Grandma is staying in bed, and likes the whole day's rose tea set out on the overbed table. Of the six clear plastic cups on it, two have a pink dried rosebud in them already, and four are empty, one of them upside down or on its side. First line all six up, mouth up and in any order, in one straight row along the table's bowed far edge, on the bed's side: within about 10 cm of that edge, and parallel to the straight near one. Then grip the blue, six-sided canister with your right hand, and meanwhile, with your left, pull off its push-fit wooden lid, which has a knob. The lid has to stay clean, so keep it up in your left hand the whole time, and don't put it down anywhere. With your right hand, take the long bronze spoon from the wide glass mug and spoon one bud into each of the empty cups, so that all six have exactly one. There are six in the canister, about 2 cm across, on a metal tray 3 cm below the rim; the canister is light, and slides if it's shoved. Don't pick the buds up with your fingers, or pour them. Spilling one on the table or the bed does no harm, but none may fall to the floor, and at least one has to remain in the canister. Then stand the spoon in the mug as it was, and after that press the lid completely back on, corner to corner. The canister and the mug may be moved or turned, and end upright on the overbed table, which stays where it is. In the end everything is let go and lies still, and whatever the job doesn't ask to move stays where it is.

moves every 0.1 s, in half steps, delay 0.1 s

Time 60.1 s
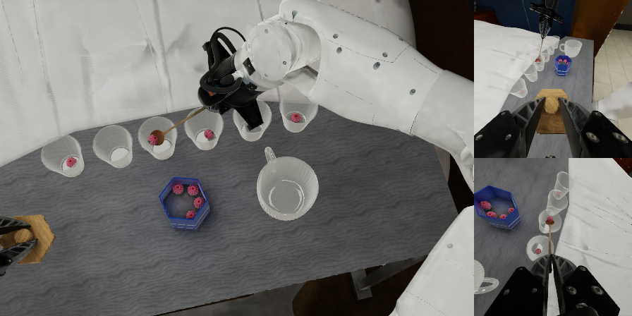C570 R490715352452587508446463576007e581641299 L426706294562567540554500416024e387608210

R500494500538470506494
R502496502538470506494
R500496500528476504494
R502498500520484504494
R500498500512492503494
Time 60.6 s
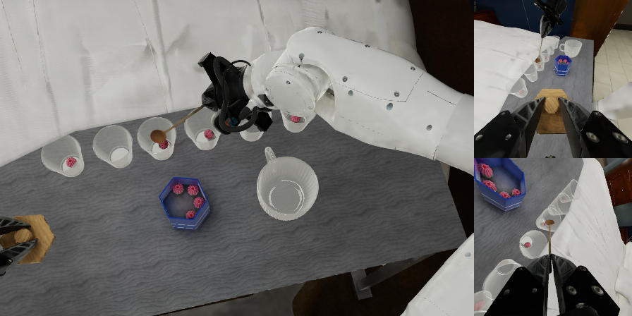C570 R489714353444580521433442547007e586642295 L426706294562567540554500416024e387608210

hold
hold
hold
hold
R508494500489506502494
R514486501479512504494
